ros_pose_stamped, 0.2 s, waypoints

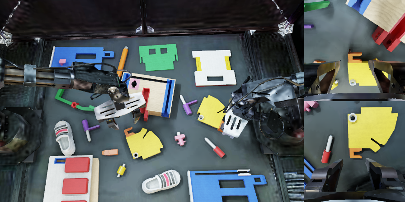R 3 -269 77, -6 -4 -100, 87 -49 -3, 48. L 12 72 76, -17 -5 -98, 33 -94 0, 48. Camera -231 -17 837, 39 0 -92, -3 -100 -1
right_pose: {position: {x: 0.0030, y: -0.2691, z: 0.0771}, orientation: {x: 0.861, y: 0.507, z: -0.036, w: 0.005}}
right_gripper: {position: 0.0483}
left_pose: {position: {x: 0.0119, y: 0.0716, z: 0.0759}, orientation: {x: 0.982, y: 0.168, z: -0.087, w: 0.013}}
left_gripper: {position: 0.0480}

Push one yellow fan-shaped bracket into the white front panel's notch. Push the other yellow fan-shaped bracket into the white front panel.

right_pose: {position: {x: 0.0028, y: -0.2730, z: 0.0737}, orientation: {x: 0.861, y: 0.508, z: -0.040, w: 0.009}}
right_gripper: {position: 0.0476}
left_pose: {position: {x: 0.0114, y: 0.0692, z: 0.0834}, orientation: {x: 0.982, y: 0.164, z: -0.087, w: 0.021}}
left_gripper: {position: 0.0473}
